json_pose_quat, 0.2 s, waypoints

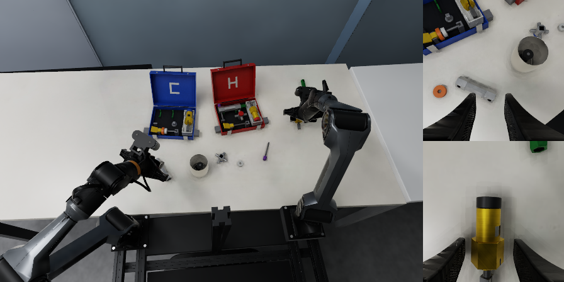R 411 -377 18, 25 -4 -97, -14 -99 0, 52. L 175 182 175, 44 -35 -83, -57 -82 4, 30. Camera -153 26 922, 47 -3 -88, -5 -100 0
{"right": {"position": [0.411, -0.377, 0.018], "rotation": [0.009, 0.990, -0.072, 0.125], "gripper": 0.052}, "left": {"position": [0.175, 0.182, 0.175], "rotation": [0.104, 0.913, -0.282, 0.275], "gripper": 0.030}}

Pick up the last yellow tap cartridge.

{"right": {"position": [0.412, -0.377, 0.017], "rotation": [0.010, 0.990, -0.067, 0.126], "gripper": 0.038}, "left": {"position": [0.175, 0.183, 0.175], "rotation": [0.105, 0.914, -0.281, 0.273]}}
